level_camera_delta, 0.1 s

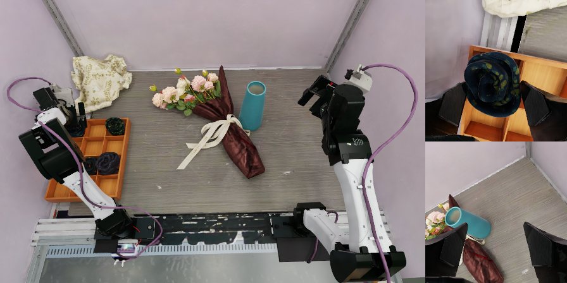R 313 610 496, 21 28 94, 90 32 -30, 86. L -577 884 580, -25 79 56, 96 15 23, 76. Camera 953, -1 87 49, 100 1 0

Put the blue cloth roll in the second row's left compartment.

R500500500500500500500 L495479507504500503460
